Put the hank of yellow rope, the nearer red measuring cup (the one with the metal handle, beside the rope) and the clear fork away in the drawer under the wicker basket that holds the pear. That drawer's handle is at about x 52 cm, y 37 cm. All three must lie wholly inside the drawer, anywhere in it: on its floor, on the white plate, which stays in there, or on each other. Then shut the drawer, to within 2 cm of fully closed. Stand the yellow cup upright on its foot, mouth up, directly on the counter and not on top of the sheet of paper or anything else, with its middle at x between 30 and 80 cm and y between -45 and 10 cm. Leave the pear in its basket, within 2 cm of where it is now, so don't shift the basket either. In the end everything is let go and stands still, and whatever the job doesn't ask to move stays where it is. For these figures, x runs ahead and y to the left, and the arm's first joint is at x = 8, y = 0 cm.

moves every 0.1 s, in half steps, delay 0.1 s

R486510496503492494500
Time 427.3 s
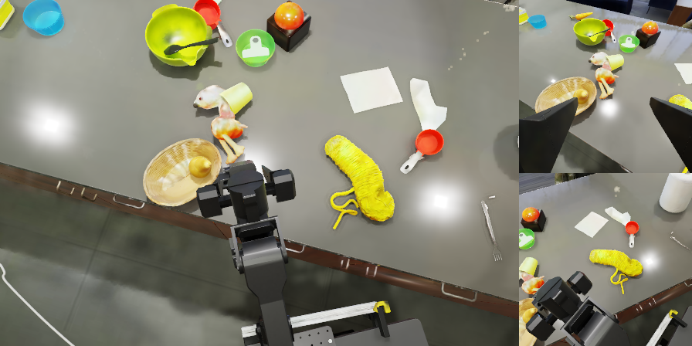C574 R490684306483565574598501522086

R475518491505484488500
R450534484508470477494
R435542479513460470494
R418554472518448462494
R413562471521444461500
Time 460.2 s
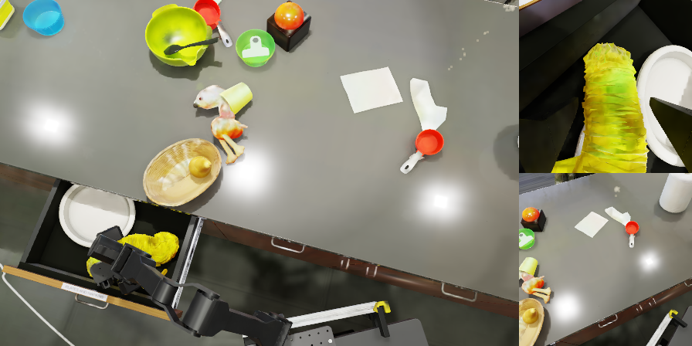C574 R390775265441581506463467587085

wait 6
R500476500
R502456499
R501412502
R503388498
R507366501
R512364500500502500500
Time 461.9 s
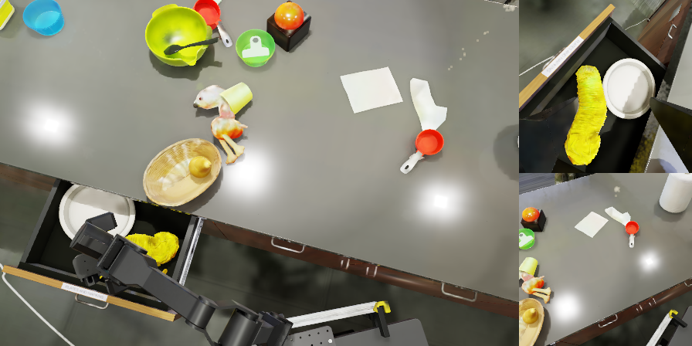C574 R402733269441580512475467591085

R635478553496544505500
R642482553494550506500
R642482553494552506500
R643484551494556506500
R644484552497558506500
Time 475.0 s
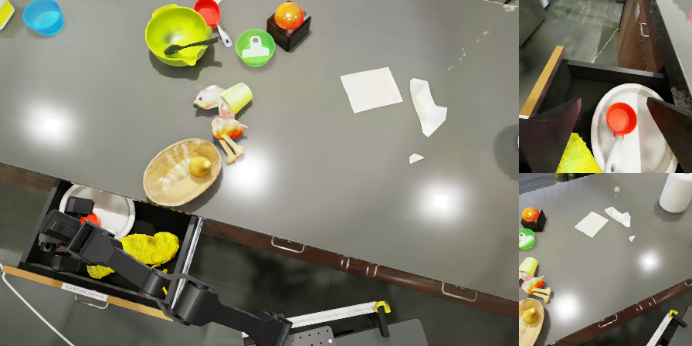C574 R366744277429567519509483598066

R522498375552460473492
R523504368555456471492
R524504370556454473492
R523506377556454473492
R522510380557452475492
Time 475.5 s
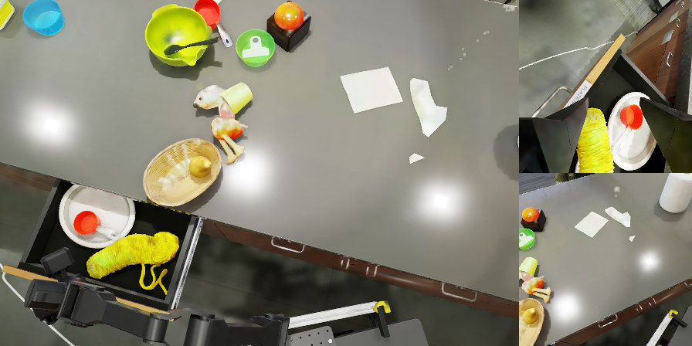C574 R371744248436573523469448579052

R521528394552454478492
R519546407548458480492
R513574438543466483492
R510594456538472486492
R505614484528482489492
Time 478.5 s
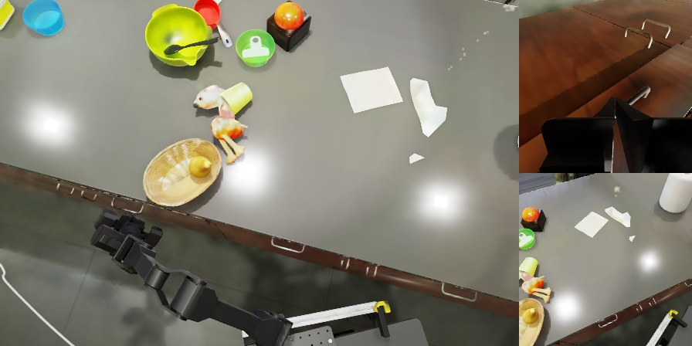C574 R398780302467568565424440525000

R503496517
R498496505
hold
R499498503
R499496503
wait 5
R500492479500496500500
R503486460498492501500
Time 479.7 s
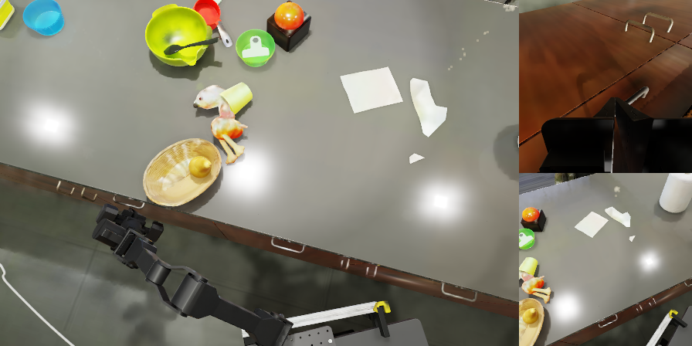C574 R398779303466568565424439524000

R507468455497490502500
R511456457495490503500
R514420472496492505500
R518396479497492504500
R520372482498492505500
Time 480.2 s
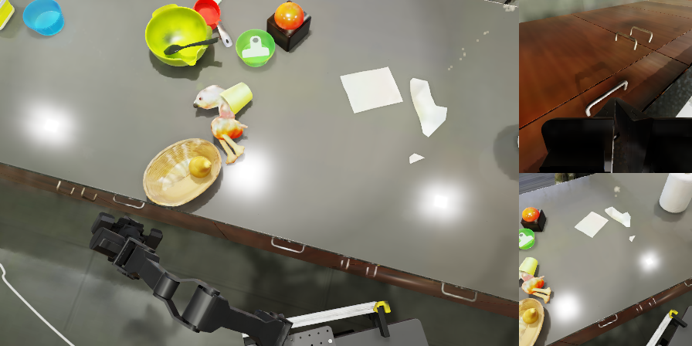C574 R400762294459568561425437520000

R524364482498490505500
R527362483497492506514
R531358485497492506506
R547368499497496504540
R564378512497500504540
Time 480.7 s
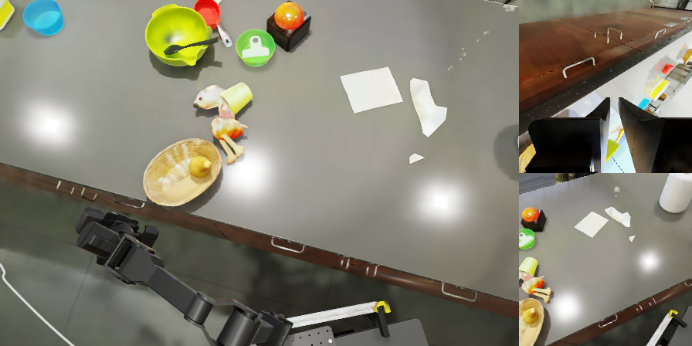C574 R407727292452566557428433517012

R587402532497508502540
R601420545495514503540
R614448560496520500526
R620464568496522500516
R623480573496526500500
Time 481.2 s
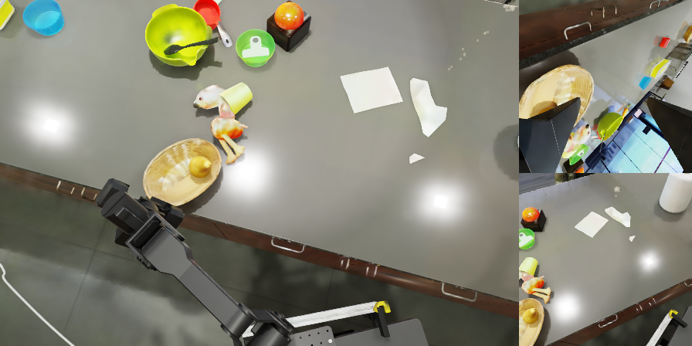C574 R433708305459567562432432529080

R625482572496528500500
R621488577494526501500
R619492582492526502500
R613508591492524507500
R604522596493520508500
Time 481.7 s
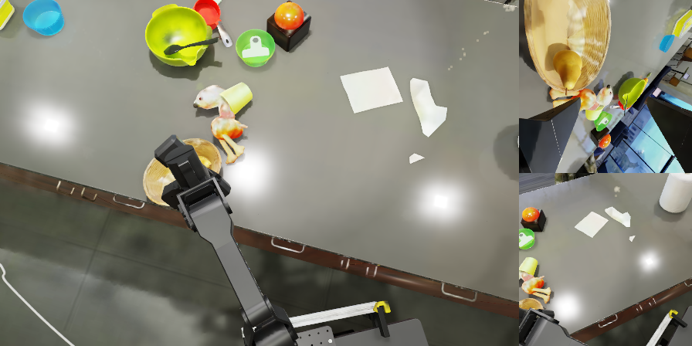C574 R461704324472569567442432545080

R590540603492514511500
R578550607492510514500
R562566612492504518500
R553574610491498521500
R540574601493494520500
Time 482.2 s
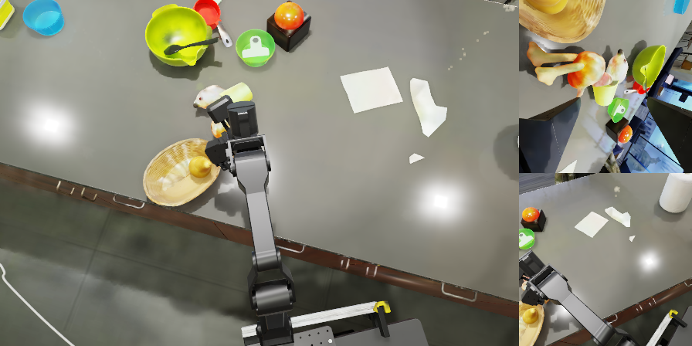C574 R483718353469570565457429556080

R534568593494494517500
R522550568498494513500
R514534545499496510500
R506520519498498505500
R500508504
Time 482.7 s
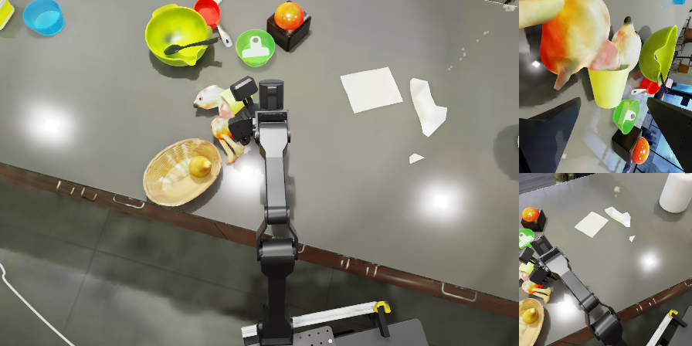C574 R488730368460567562463426556080

hold
hold
hold
R497502499
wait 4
R492512511
R484524520499498503500
R474538535
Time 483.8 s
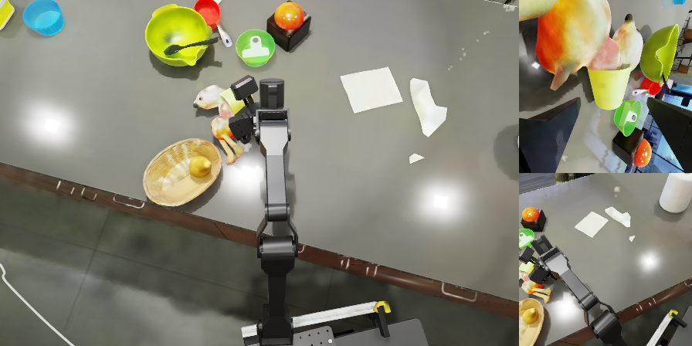C574 R487732370459567561463426557080

R470550544499498503500
R474542540
R478534531
R487522521501500502500
R491516517
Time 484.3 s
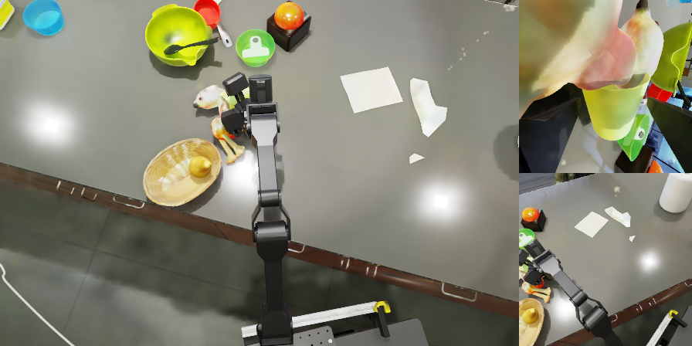C574 R481742378457567560464426556080

R494508510501500502460
R498500505502500499460
R500500500500500500460
R500502500500500500460
R500500500500500500460
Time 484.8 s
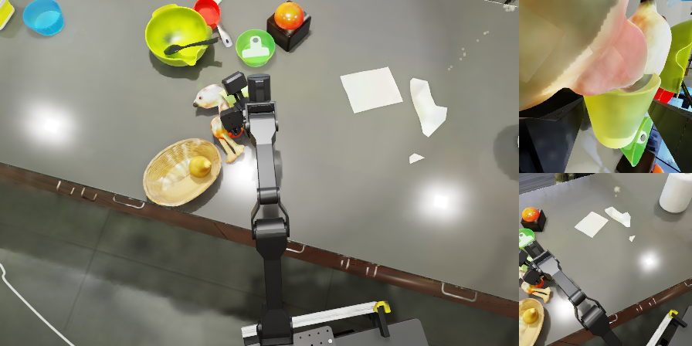C574 R480744380456567561464425556067

R500500500500500500460
R512492509504506500490
R528486517507512501490
R531478515508512502490
R530474508505510502490
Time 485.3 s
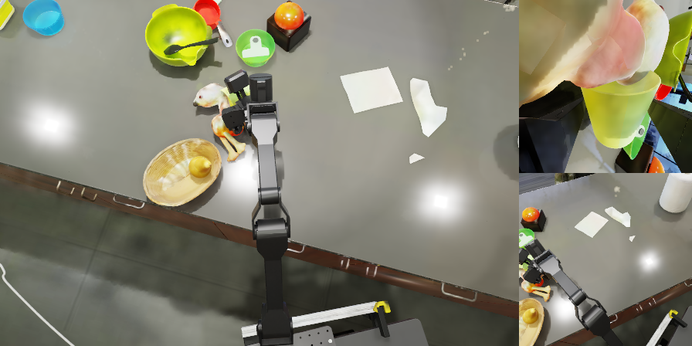C574 R483742382459565564467424556067

R524460489503506501490
R519446476
R515450473500504500490
R512460480
R506482490
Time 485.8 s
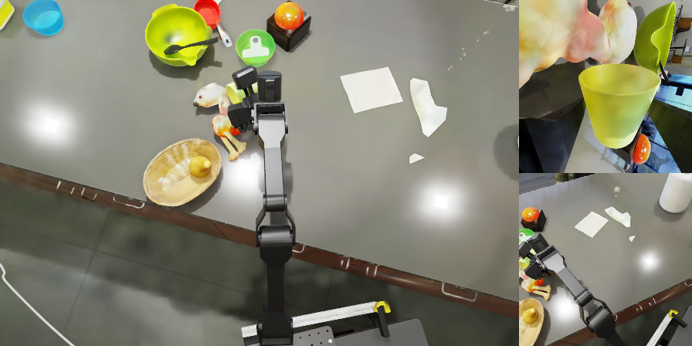C574 R489731378462563568470422556067

R503494496
hold
hold
R512496498499510507490
R526492497499520514490
R549486493499536526490
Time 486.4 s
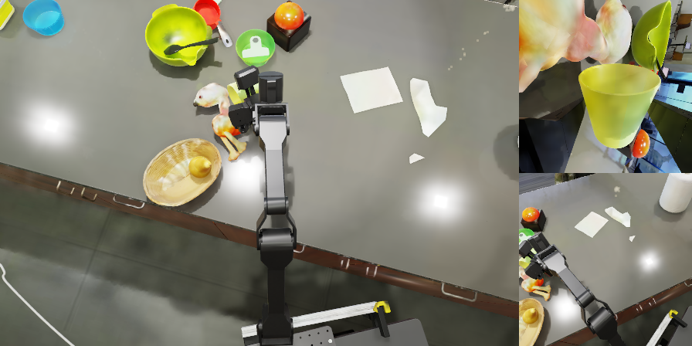C574 R491729377464562570478422558067

R565482489499548535490
R573484487502558545490
R573486487505560550490
R568494490506558556490
R561498491509554557490
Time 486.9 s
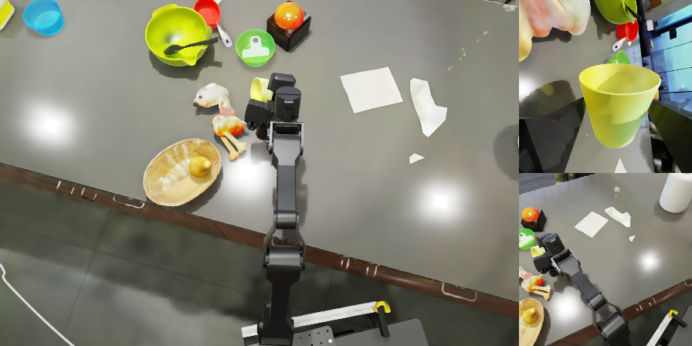C574 R508726375481549585535423553067

R555504492513552559490
R552508491515550563490
R548508492518546565490
R546512492520542564490
R544514493523538565490
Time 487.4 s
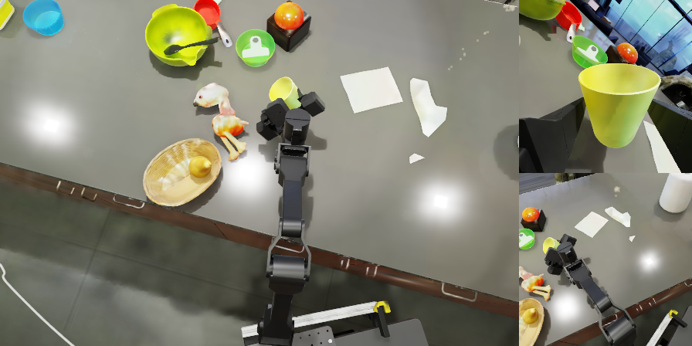C574 R521727373499531595586452517067

R540518494524536564490
R536524494523528558490
R529530495521524550490
R519538496516514532490
R512540498510510522490
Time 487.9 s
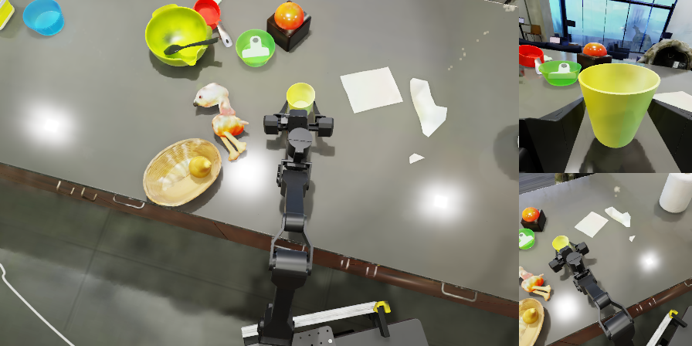C574 R528733371512517598599492489067

R506534499505504509490
R503530501
R500518500
R500508500
hold
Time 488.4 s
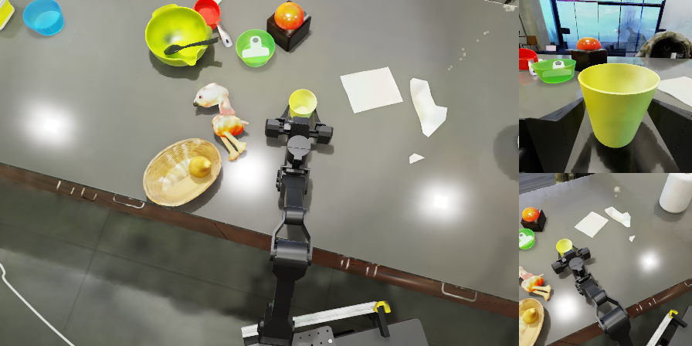C574 R529740371514514598599499486067

hold
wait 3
R502498499500500500520
R500498500500500500520
R500502500500500500520
hold
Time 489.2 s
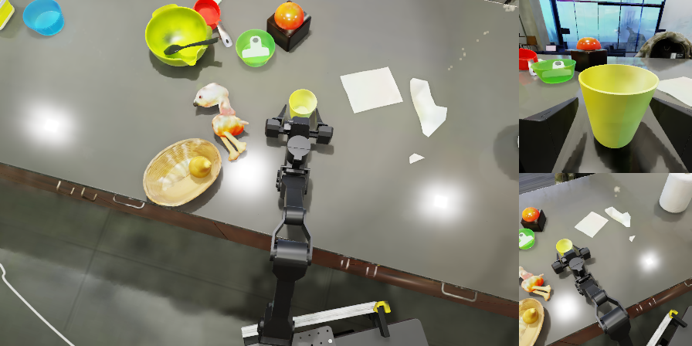C574 R529740371514514598599499486088

hold
hold
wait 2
R497498483
R496496468
R492486445498500501500
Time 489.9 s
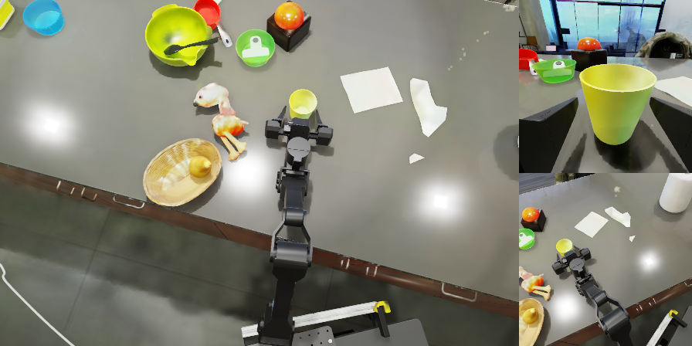C574 R529739368514514598599499486086

R490480428496500500500
R491460427489500501500
R491440434483500503500
R494430444479500503500
R494430448476500502500
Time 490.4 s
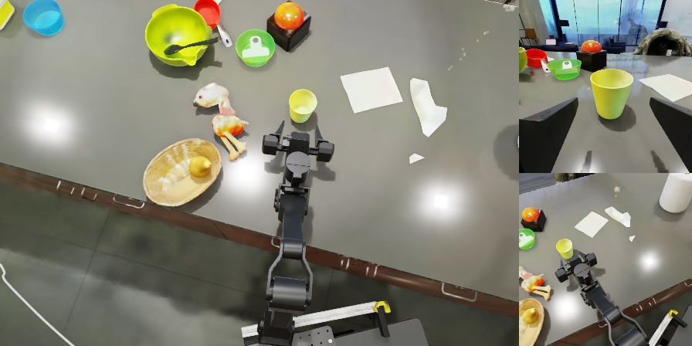C574 R527728352514525596599499486086

R496444463480500502500
R497462474488500502500
R499484487
R500494496
hold
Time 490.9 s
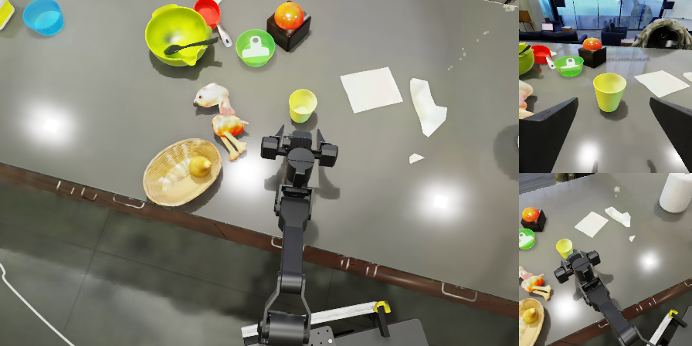C574 R526719346513534593599499486086

hold
hold
hold
hold
hold
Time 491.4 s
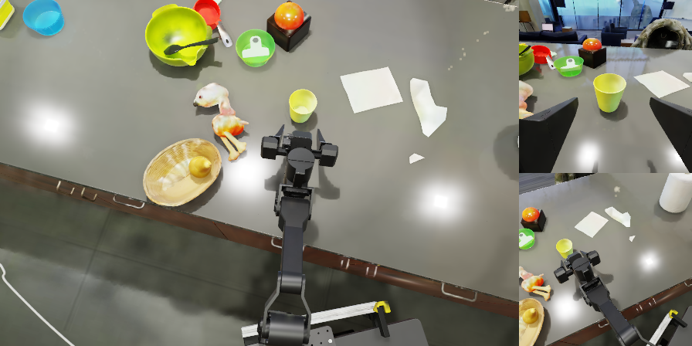C574 R526719346513534593599499486086

hold
hold
hold
hold
hold
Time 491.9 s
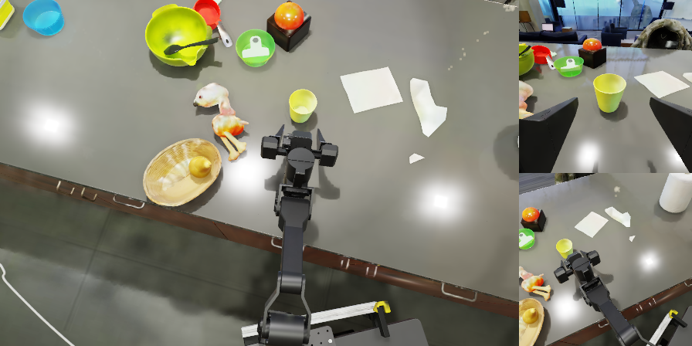C574 R526719346513534593599499486086

hold
hold
hold
hold
hold
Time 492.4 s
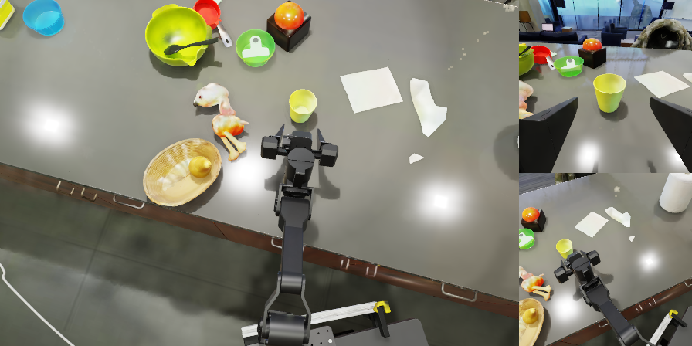C574 R526719346513534593599499486086

done
